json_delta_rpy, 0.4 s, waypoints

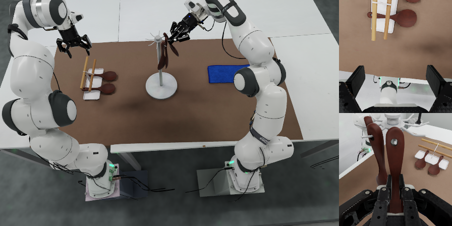R 559 -20 351, -51 76 -40, 83 56 1, 15. L 487 443 345, -20 -2 -98, 15 -99 -1, 88. Camera -240 -7 1156, 43 1 -90, -3 -100 -2

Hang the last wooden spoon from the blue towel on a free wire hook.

{"right": {"position": {"x": 2.3, "y": -1.4, "z": 1.0}, "rotation": {"roll": 0.6, "pitch": 0.0, "yaw": 0.0}, "grip": 0.48}, "left": {"position": {"x": 11.2, "y": -5.4, "z": -9.0}, "rotation": {"roll": 0.0, "pitch": -1.0, "yaw": 4.2}}}
